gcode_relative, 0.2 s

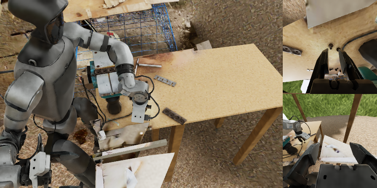R 168 -285 226, 90 36 -25, 36 -93 -5, 80. L 273 81 31, -6 18 -98, -100 -6 5, 24. Camera 394 -490 849, -12 62 -77, 98 18 -1

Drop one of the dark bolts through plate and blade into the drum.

T2 G91 G1 X0.0 Y0.0 Z0.0 A0.0 B0.0 C0.0 S23.2
